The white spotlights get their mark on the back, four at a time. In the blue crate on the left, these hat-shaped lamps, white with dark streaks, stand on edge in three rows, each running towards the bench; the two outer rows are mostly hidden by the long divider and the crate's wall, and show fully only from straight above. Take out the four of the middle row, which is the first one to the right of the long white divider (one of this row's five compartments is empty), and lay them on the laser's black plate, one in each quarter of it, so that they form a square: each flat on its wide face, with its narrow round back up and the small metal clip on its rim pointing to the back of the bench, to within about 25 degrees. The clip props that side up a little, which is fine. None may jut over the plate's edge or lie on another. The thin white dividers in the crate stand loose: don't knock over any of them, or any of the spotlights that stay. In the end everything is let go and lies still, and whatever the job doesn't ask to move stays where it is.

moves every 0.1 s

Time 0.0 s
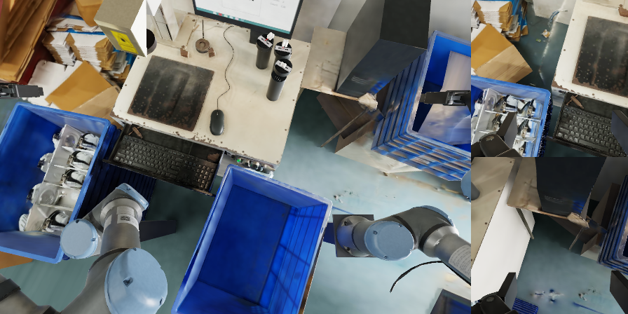C576 R636644328499588548600501500088 L366640330498587549600502500088

L498503500500498499462
L496507501499496498462
L488522502498487493464
L481534503496480489480
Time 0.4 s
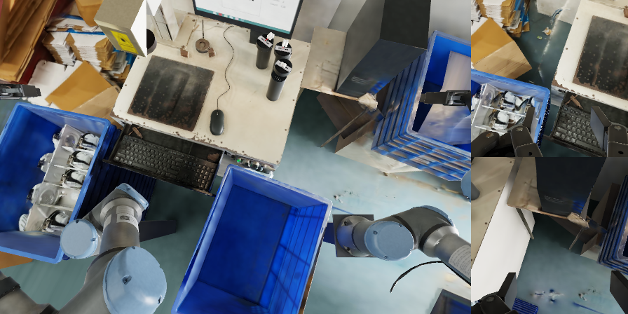C576 R636644328499588548600501500088 L364644330498588547599497510052

L471551504494469483495
L465559505493464481500
L461567505493460478500
L462567505493460478500
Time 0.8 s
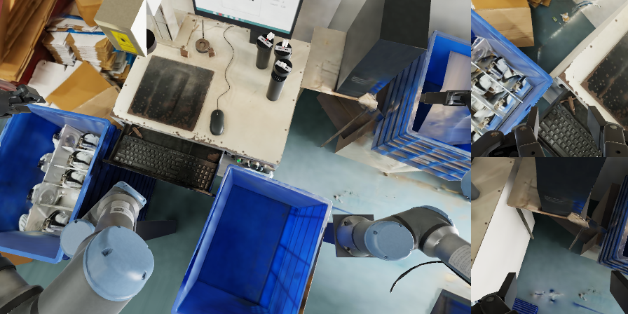C576 R636644328499588548600501500088 L352665332501592539582477552049

L462567505492459479500
L462567505492459480500
L461568505491458482500
L461568505491458483500
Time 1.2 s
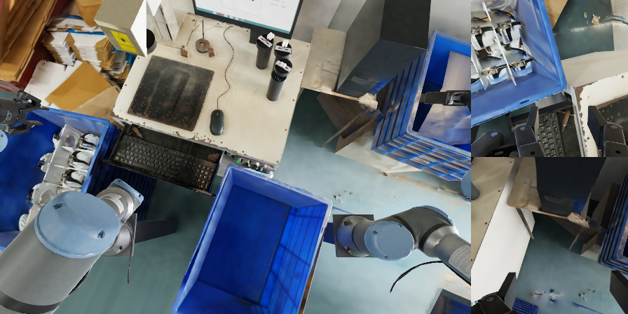C576 R636644328499588548600501500088 L338690334506595531538469587049

L462568505489457484500
L462568504489457484500
L462568505488457485500
L462568505488457486500
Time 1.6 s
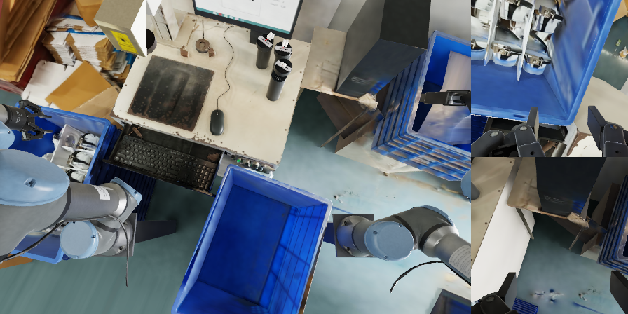C576 R636644328499588548600501500088 L325714336510597522482480596049

L461566508488457487500
L461565509488457488500
L460564513487457489500
L460565515486456491500
